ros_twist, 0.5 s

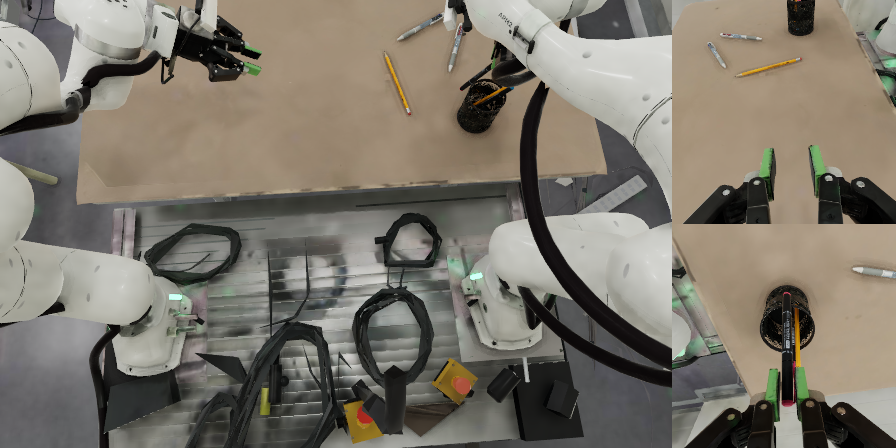R 372 -355 219, -4 -11 -99, 99 -17 -2, 11. L 437 113 164, -3 -83 -56, -100 4 0, 29. Camera -153 -11 971, 28 -2 -96, -7 -100 0

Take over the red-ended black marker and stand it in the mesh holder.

right_twist: {linear: {x: -0.026, y: -0.084, z: -0.013}, angular: {x: -0.28, y: 0.03, z: -0.05}}
right_gripper: {position: 0.000}
left_twist: {linear: {x: 0.001, y: 0.071, z: 0.004}, angular: {x: 0.00, y: 0.00, z: 0.00}}
left_gripper: {position: 0.028}
